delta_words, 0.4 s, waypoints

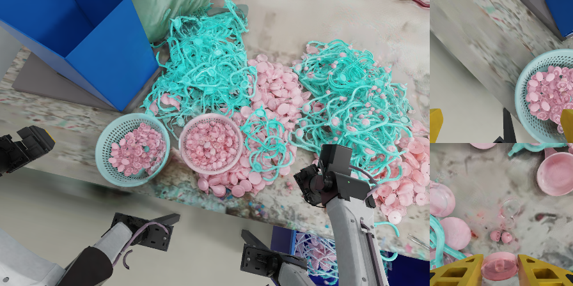R 288 658 58, 13 98 13, 43 6 -90, 25. L -434 442 107, -24 89 39, 83 -1 55, 94. Camera 752, 0 96 28, 100 0 0

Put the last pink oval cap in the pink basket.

R left 62 up 39 away 26 ccw 17 close 15 L right 0 tipaway 0
